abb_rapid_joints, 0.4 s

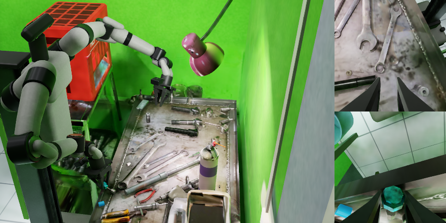R joints -40 64 -99 -134 -77 17 -66, 207 -109 20, 18 -7 -98, 36 93 -1, 28. L joints -39 77 -50 -82 21 -38 -80, 353 330 142, -21 -56 -80, -94 35 0, 21. Camera 628 -1183 1077, -13 83 -54, 99 15 0
T_ROB_R: MoveAbsJ [-40.2,63.7,-99.3,-133.9,-77.2,16.8,-65.9], vmax, fine, tool0;
T_ROB_R: g_MoveTo 28.0;
T_ROB_L: MoveAbsJ [-38.9,76.9,-50.4,-82.2,20.7,-38.3,-80.0], vmax, fine, tool0;
T_ROB_L: g_MoveTo 20.8;

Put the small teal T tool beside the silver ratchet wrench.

T_ROB_R: MoveAbsJ [-45.0,65.2,-94.8,-140.4,-72.3,17.7,-68.9], vmax, fine, tool0;
T_ROB_R: g_MoveTo 0.0;
T_ROB_L: g_MoveTo 21.7;
